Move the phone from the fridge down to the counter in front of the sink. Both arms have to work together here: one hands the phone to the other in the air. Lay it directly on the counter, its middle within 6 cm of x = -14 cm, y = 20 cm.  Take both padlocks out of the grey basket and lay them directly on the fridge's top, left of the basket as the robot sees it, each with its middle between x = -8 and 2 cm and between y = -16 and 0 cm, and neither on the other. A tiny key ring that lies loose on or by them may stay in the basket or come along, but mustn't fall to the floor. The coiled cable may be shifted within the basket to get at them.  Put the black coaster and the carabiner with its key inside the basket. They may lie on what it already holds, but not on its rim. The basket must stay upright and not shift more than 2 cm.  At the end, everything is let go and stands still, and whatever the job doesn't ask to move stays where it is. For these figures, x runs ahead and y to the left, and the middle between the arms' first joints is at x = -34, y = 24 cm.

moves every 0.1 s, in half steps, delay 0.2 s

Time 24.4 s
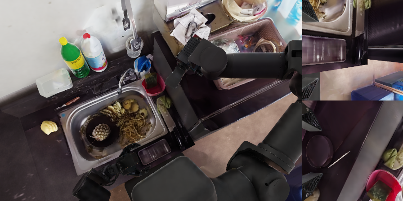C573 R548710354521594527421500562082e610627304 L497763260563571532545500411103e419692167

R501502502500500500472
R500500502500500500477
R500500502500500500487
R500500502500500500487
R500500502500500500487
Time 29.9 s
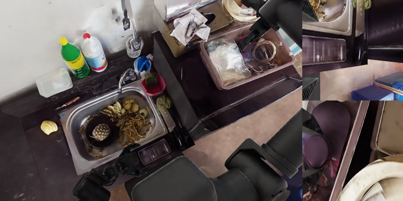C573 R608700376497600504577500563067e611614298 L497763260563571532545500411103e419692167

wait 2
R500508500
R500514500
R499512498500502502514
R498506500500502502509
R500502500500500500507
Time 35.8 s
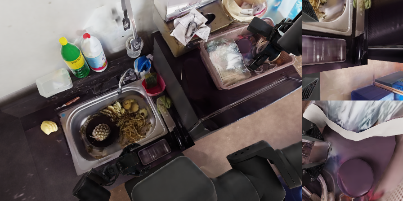C573 R615705355496600504561500579044e628608278 L497763260563571532545500411103e419692167

R500384508
R498382510
R498382508
R498382510
R500426510
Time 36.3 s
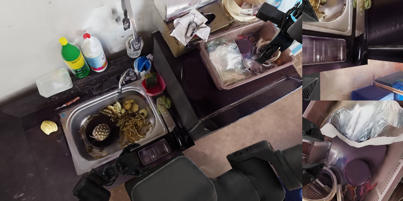C573 R614682354495600501561502579044e624599275 L497763260563571532545500411103e419692167

R502472509
hold
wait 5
R490496500502494500490e499496496
R458492496504480499490e497488489
R419490487505462497490e490476481
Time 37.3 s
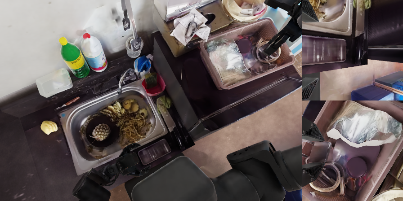C573 R613672355496600503558500581044e620592272 L497763260563571532545500411103e419692167

R379488473507446498490e481466475
R355492453507434498490e477460466
R345500425504428499490e474456461
R349512400500428498490e471456458
R365522379499432498490e472460456
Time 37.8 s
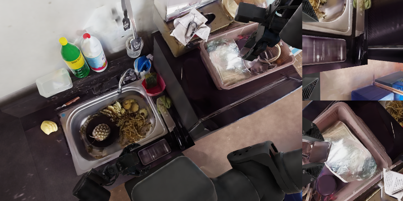C573 R581672343495600505510495599044e616585265 L497763260563571532545500411103e419692167

R386530369495438497490e473464457
R415532376492448498490e476472461
R443528398494460499490e481478469
R469518433496478499490e489488479
R486506472498492500490e496494491
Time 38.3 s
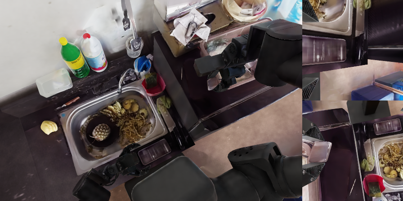C573 R558678317495600499466499594044e611578258 L497763260563571532545500411103e419692167

R495500495
hold
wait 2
R501536504e509514529
R504614507e532554590
R507676496e547594631
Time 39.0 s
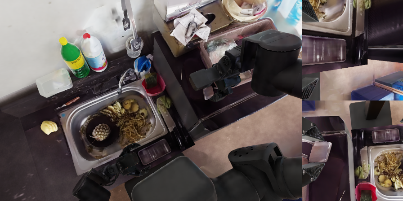C573 R557684315495600500463498593044e612582262 L497763260563571532545500411103e419692167

R503654478492498500490e537592610
R499576477494498501490e516548551
R498520489
hold
hold
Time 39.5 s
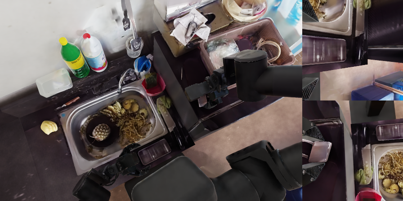C573 R558707314495600498463500593044e617592276 L497763260563571532545500411103e419692167

hold
R500508500
R500514500
R500512498498500500514
R500504498498500500510
R500500502500500500509
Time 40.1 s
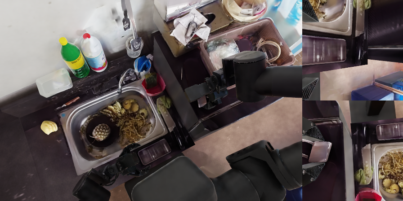C573 R558709313495600498463500593048e617593277 L497763260563571532545500411103e419692167

hold
hold
hold
hold
R500458500
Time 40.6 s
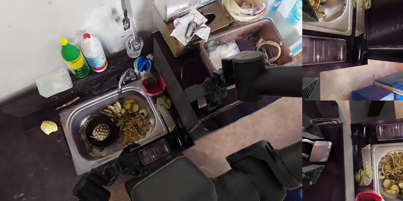C573 R558709314495600498463500593053e617592276 L497763260563571532545500411103e419692167

R500416500
R494394517
R489396528
R480398538
R477402544
R485442529
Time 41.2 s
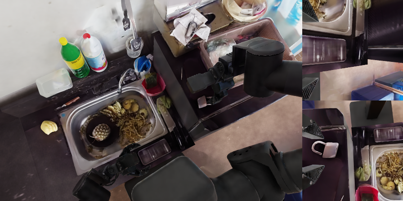C573 R556684318495600497463501593053e617587268 L497763260563571532545500411103e419692167

R495480511
hold
hold
hold
R499498506e495498503
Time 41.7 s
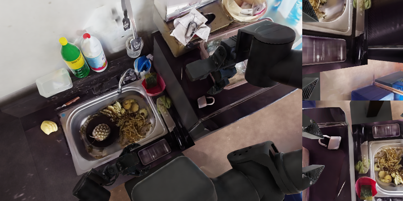C573 R554679320495600498463500593053e614584267 L497763260563571532545500411103e419692167

R492492523502496500500e487496509
R486484548506490501500e479492518
R483476572510486500500e469490527
R481474588511482497500e458490537
R478472600512478495500e448492545
R476474607512474493500e442494552
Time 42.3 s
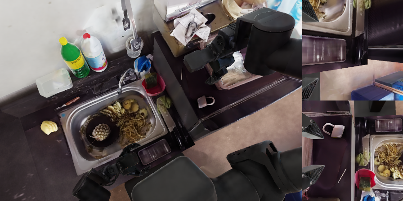C573 R551674334495600504454494588053e609583272 L497763260563571532545500411103e419692167

R478476610513470489500e437500557
R478482606512468486500e434506560
R480490598509466482500e432514562
R484496591507464479500e430520561
R485504581507464479500e433526558
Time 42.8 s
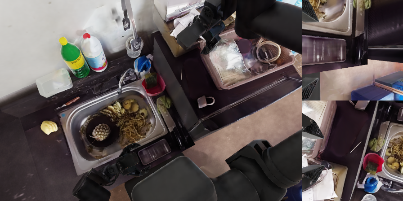C573 R546667361503599515430491571053e594584284 L497763260563571532545500411103e419692167

R491510572506468477500e438532553
R492516558502472476500e443534550
R493518546501474480500e448534543
R495518536500478484500e459530533
R498514526499484487500e470524524
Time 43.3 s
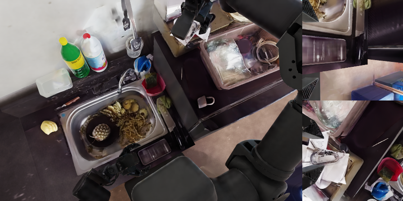C573 R544669378517596522412505546053e580590296 L497763260563571532545500411103e419692167

R497510514500492492500e480516516
R499506506e492506506
hold
hold
hold
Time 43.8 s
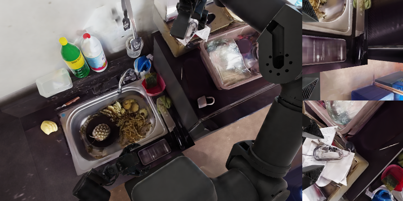C573 R544670381521595523410510542053e575594300 L497763260563571532545500411103e419692167

hold
R497512497500502500500
R495524497500506500500
R495530495498508500500
R502532499498506500500
R508532502
R509532504
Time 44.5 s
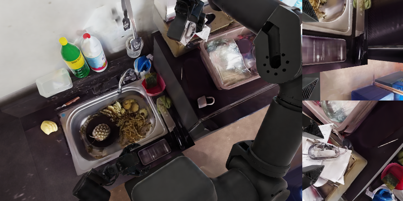C573 R542675381522595522411510545053e574594301 L497763260563571532545500411103e419692167

R509526504
R508518502
R508514502
R506508501500500500466
R504506499500502500466
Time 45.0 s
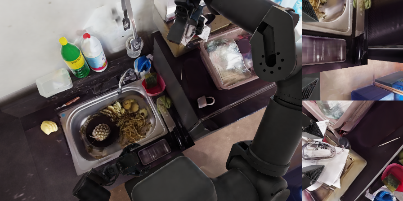C573 R543680382522595522411510545050e574596302 L497763260563571532545500411103e419692167

R504504499500502500474
R502504499500500500480
R502504499500500500480
R502504499498500500480
R500484492
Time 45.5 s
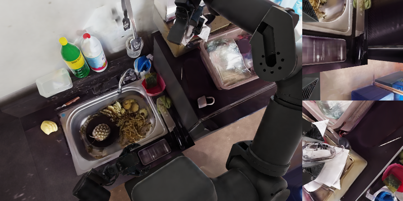C573 R544680382522595522411510545041e575595301 L497763260563571532545500411103e419692167

R497464485
R499438469
R504424458
R512416449
R517414447
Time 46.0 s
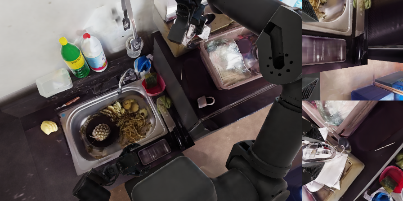C573 R545669374523595521412511545041e577590297 L497763260563571532545500411103e419692167

R510444467
R502476490
hold
hold
hold
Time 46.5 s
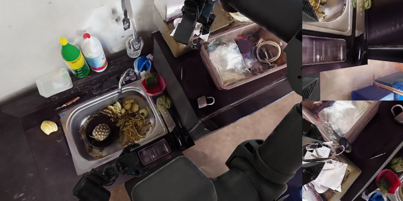C573 R546661368523595521411511545041e582584291 L497763260563571532545500411103e419692167

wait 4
R500500500500502502490e502500499
R498504500499506506490e503498497
R497508497498510510490e503496495
R493510494496516516490e504494493
R494512492495522519490e505492489
R497512495496528524490e505490487
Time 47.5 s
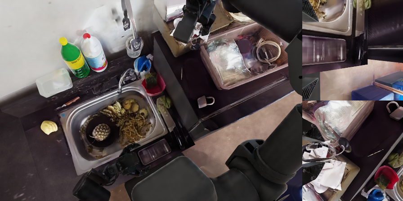C573 R545662368516597518414505552041e583584290 L497763260563571532545500411103e419692167

R500512500496534526490e505490487
R505510505495542528490e506490485
R510510511497546528490e506488483
R521506515499550531490e509486482
R532502522499556531490e509486480
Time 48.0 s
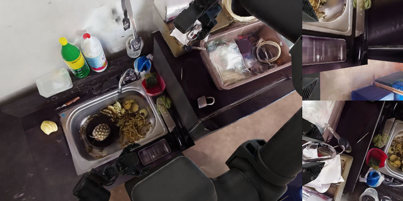C573 R544665368496599512437488577041e584582287 L497763260563571532545500411103e419692167

R547500528499562529490e511486478
R558498531502566527490e511486478
R573496532502568527490e512486474
R587496531502572525490e510486474
R603498527503574523490e510486474
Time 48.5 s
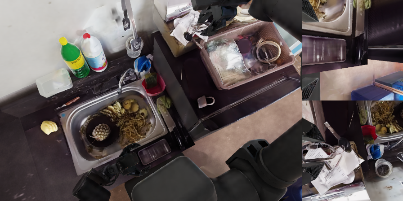C573 R554665375476595520493478597041e587579281 L497763260563571532545500411103e419692167

R609500516501572521490e510486474
R617502508500572518490e512488474
R620504498500570518490e512488474
R616506487500568518490e510488474
R615508476496564516490e510490474
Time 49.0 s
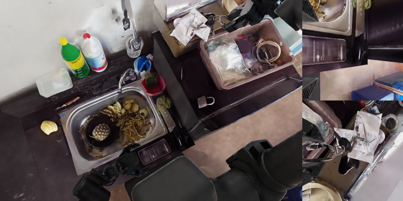C573 R583665379476589539563484576041e590576275 L497763260563571532545500411103e419692167

R604508470495558513490e510492476
R592508467497554512490e508492477
R576510465497548512490e505492479
R564510464496538509490e506494483
R550506471496530507490e505496487
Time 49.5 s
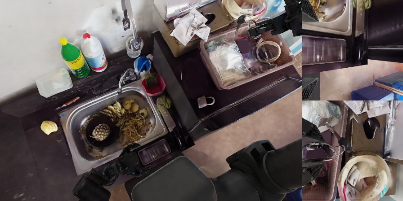C573 R605668372485588545591495540041e592574270 L497763260563571532545500411103e419692167

R536504478499522506490e502496490
R522502487499514504490e501498494
R510500494e500498498
hold
R501496502
